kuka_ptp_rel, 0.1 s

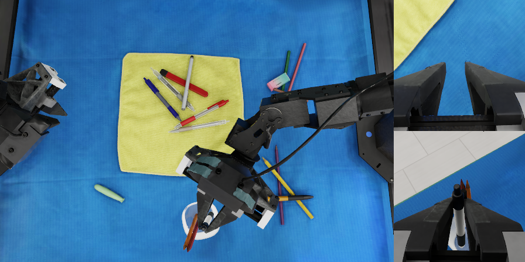R joints 6 5 15 61 50 -83, -182 -20 223, -71 42 -57, 54 84 -7, 8. L joints 1 -42 52 -1 58 48, 3 253 166, 0 -37 -93, -68 68 -27, 17. Camera -162 4 791, 22 -1 -98, 1 -100 2

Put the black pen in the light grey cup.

R: PTP_REL {A1 0.04, A2 0.61, A3 0.76, A4 1.14, A5 -0.68, A6 -1.74}
R: GRIP(0.0)
L: GRIP(17.1)
